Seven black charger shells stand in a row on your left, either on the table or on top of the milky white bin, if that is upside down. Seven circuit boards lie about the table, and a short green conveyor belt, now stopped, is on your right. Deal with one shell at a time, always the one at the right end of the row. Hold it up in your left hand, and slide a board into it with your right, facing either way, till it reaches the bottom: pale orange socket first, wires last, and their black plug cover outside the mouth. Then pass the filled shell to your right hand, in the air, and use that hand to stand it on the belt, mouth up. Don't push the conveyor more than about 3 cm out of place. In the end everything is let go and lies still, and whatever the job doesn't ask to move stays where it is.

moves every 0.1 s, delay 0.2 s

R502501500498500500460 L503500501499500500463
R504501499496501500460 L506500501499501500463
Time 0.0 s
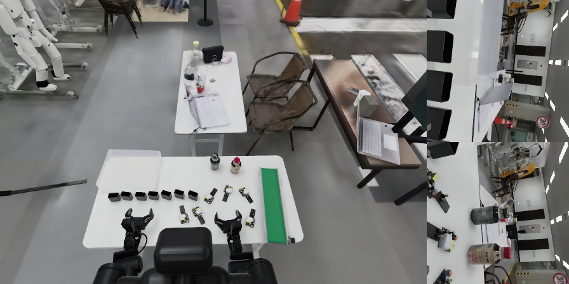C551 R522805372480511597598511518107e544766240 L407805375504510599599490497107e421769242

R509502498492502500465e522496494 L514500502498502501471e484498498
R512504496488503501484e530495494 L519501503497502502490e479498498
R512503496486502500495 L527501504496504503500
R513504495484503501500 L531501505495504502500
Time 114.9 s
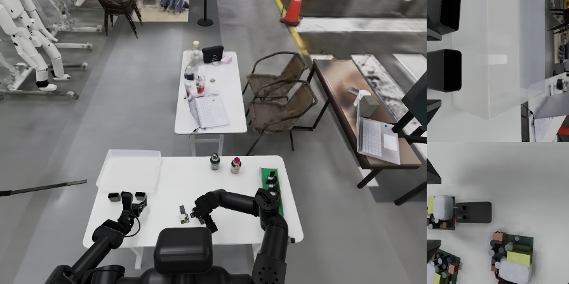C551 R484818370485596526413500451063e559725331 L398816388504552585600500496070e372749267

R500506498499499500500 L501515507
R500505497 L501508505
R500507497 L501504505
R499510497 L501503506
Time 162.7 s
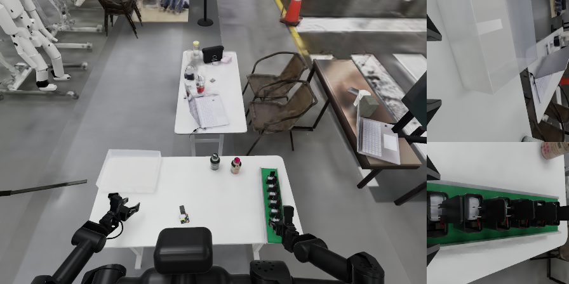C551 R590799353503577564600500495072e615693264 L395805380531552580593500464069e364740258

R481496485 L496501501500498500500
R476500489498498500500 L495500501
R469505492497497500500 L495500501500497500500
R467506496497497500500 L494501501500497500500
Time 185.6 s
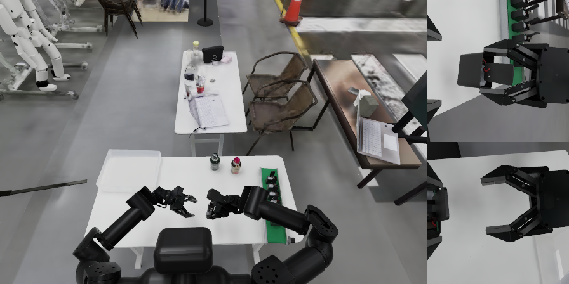C551 R503783359442579520530499595056e601713304 L482785361585551489487500401069e386749296

R536507489500515500490 L490501499499496500500
R535507488500514500490 L489502500500495501500
R536508487499514500490 L489502499500496501500
R535508488499515500490 L489501499499496501500
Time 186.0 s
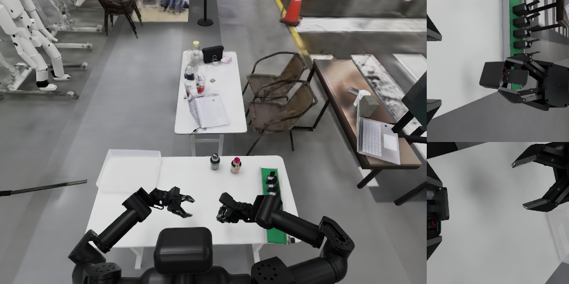C551 R519785356448579533552498586056e609708290 L478785361586551495494501400069e383749293

R535509487499515500490 L490502499499495501500
R535509486499515500490 L490502499500495500500
R536509486498515500490 L489502499499495500500
R535509487498514501490 L489502499499495501500
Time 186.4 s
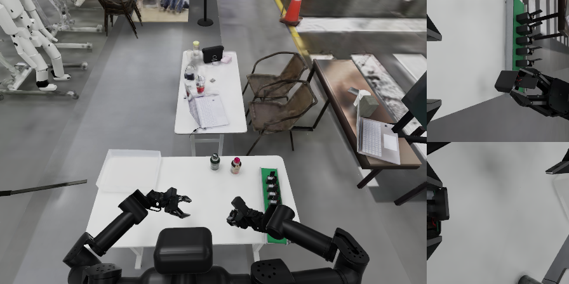C551 R531786354455578543567498574056e612703280 L475784361586551500499501400069e380748290

R535509487499514500490 L489502499500494501500
R536509486499515500490 L489502498500495501500
R535509486499515500490 L489503498499495501500
R536509487499515500490 L489502499499495500500
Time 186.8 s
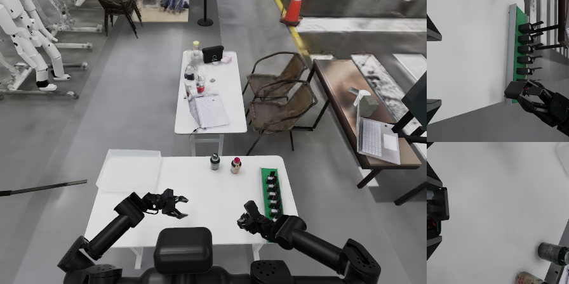C551 R545789351464578552581499558056e614697270 L472784361586551506507501400069e377748286

R535509486499515500490 L489502499499495500500
R537509487499515500490 L489503499499495501500
R537509486498515500490e499483492 L490502499500495501500
R537509487499515500490e498484494 L490502499500495501500
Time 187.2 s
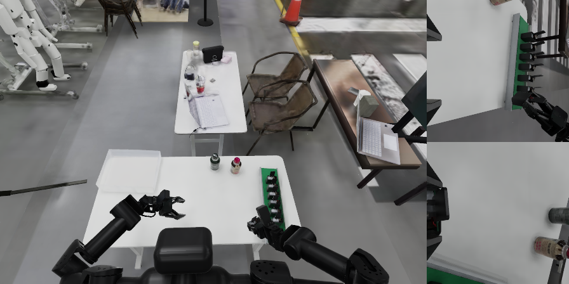C551 R559791348475577559592499540056e614691264 L468784361585551512514500401069e375747283

R536510486499515500490 L489502498499495501500
R537510486498515500490 L489502498499495501500
R537510488499515499490 L489502499499494501500
R535510491499514499490 L490503498499495500500
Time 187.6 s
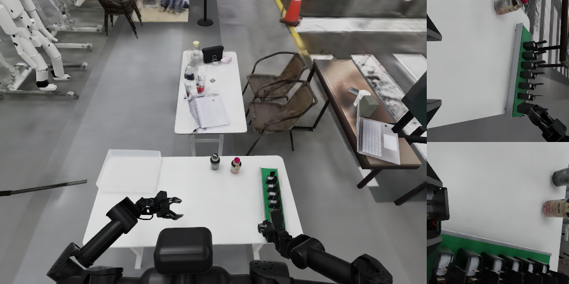C551 R574793345488577562598500518056e614687261 L465783361584551519521500402069e372746279

R521508493499508500490 L493503498
R519507497499507500490 L494503499500497501500
R520508498499509500490 L494501499500497501500
R519509499500508500490 L493502498499497501500
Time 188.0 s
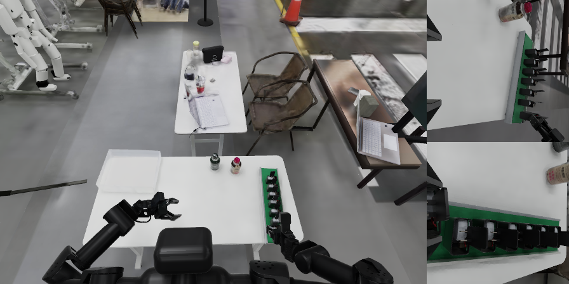C551 R584796344498578563600500503056e614687260 L462783361583551523527500404069e370745276

R512507499500505500490 L494503499
R507509498 L492502499500496500500
R502510498 L489502499500495500500e497500488
R501510497 L489502498499495501500
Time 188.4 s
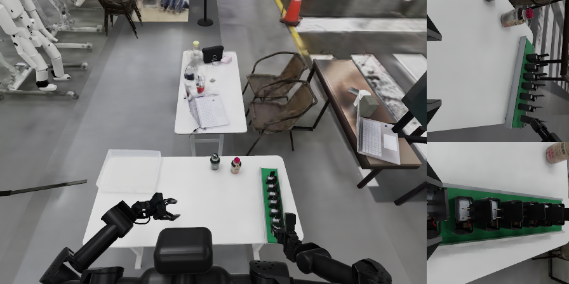C551 R590798344503577563600500495056e614688261 L460783361582551527531500405069e369744274

R501509497 L491502498499495501500
R501509498 L492502498500496501500
R501510498 L490503498499496501500
R502509497 L491502499499496500500
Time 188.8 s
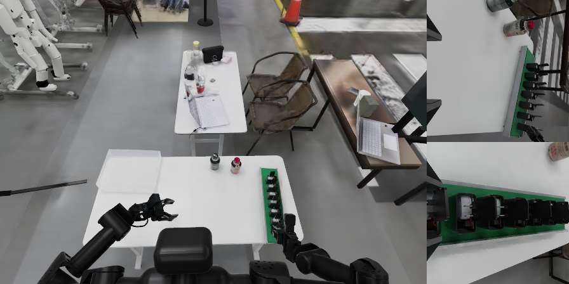C551 R590802345503577563600500495056e614690262 L457783361580551533538501407069e368744271

R501506497 L494502499
R500503497 L497503498
R500502497 L498502499
R500502497 L498502500
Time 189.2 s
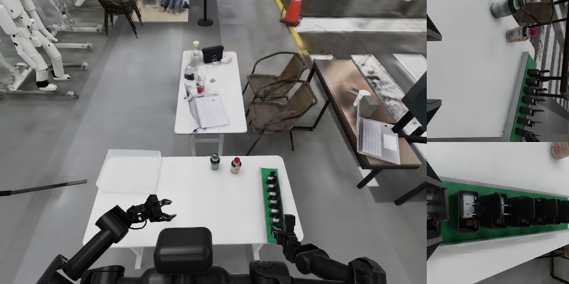C551 R591803344503577563600500495056e615692263 L455783360579551535541500409069e367743269

R500502497 L498502500
R500502498 L499502499
L499502500
L499501500
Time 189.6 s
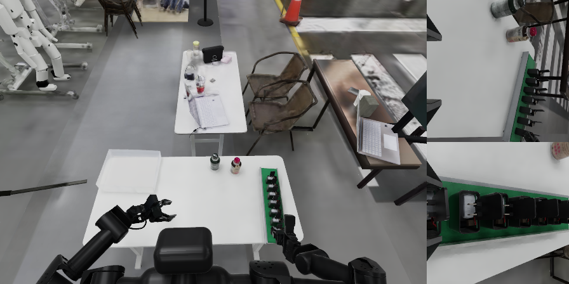C551 R591804344503578563600500495056e615692263 L455783360579551535541500409069e367743268

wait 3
R500500499500500500518
R500500499500500500518
R499495496500500500516
R499489495500500500505
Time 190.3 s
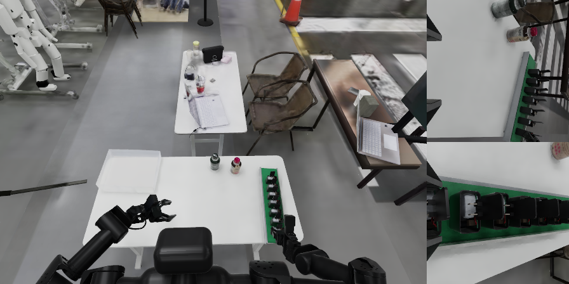C551 R591804344503578563600500495068e614691262 L455783360578551535541500409069e367743268

R500483488
R499479484
R499480481
R499483481
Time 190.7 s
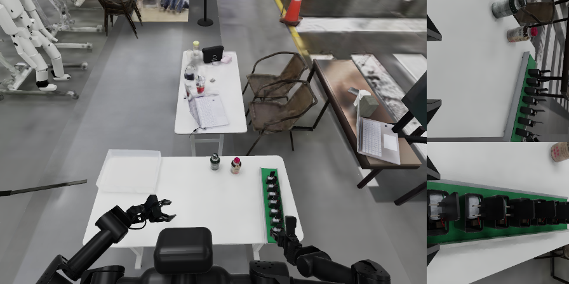C551 R590798340503578563600500495072e614686259 L455783360578551535541500409069e367743268

R499485480
R499486480
R499486479
R499485480
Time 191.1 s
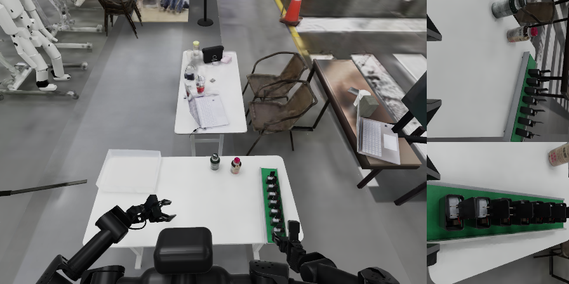C551 R590792332503578563600500495072e612677254 L455783360578551535541500409069e367743268

R499483478
R499481476
R500488485
R501496495e497492502
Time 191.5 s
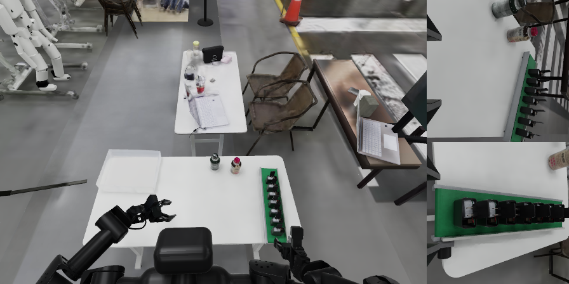C551 R590785323503577563600500496072e609670249 L455783360578551535541500409069e367743268

Re500497504
hold
hold
hold
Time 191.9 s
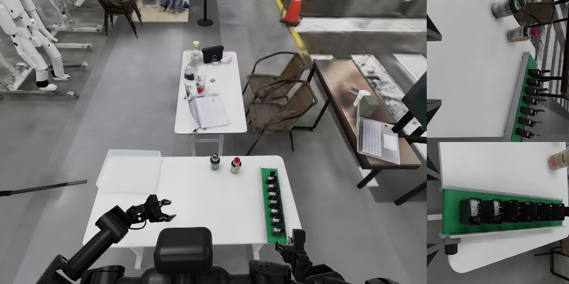C551 R590785322503578563600500495072e607667249 L455783360578551535541500409069e367743268

hold
hold
hold
hold
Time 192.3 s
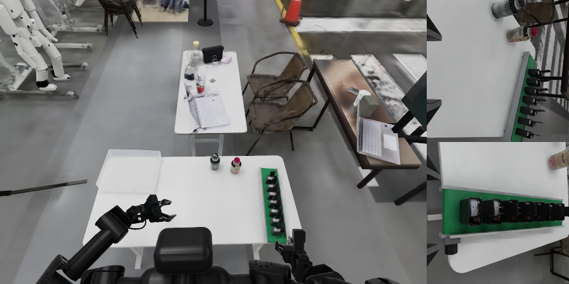C551 R590785322503578563600500495072e607667249 L455783360578551535541500409069e367743268

hold
hold
hold
hold
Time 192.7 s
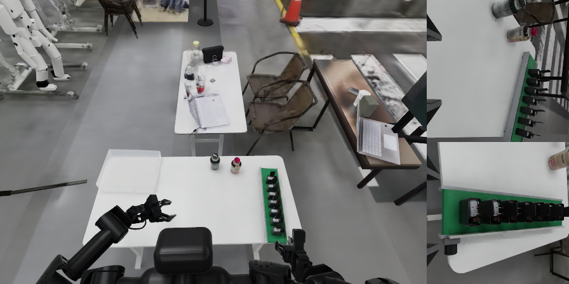C551 R590785322503578563600500495072e607667249 L455783360578551535541500409069e367743268

hold
hold
hold
hold
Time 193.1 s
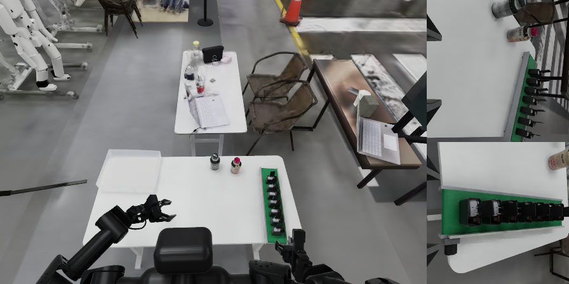C551 R590784322503578563600500495072e607667249 L455783360578551535541500409069e367743268

done
